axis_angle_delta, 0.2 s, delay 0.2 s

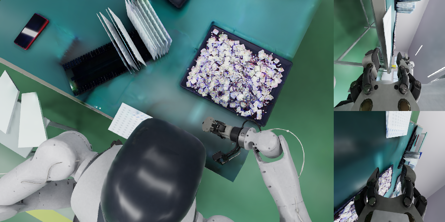R 320 -93 111, -10 80 -58, -7 58 81, 60. L 85 192 12, 98 -12 -12, 12 -1 99, 44. Camera 133 -14 1195, 15 8 -99, 50 -87 0

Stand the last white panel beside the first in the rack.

right position: 0.0 0.0 0.0; rotation: 0.49 -0.17 0.86 0.1; gripper: 6.0
left position: 3.0 -0.3 -0.8; rotation: -0.09 -1.00 0.00 6.6
